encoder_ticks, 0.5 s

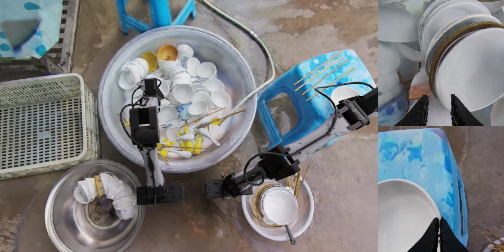R joints -63 112 123 -61 4 19, 219 -606 553, 23 -61 -76, -97 -16 -16, 4. L joints 0 131 75 -4 -6 -28, 502 169 204, 50 10 -86, 45 -88 16, 24. Camera -21 24 1418, 27 -2 -96, -9 -100 0
1330,3318,3444,1359,2094,2264,4,2051,3544,2905,2006,1977,1728,24

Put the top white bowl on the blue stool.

1337,3306,3422,1368,2072,2277,0,2060,3576,2929,2030,1981,1736,23
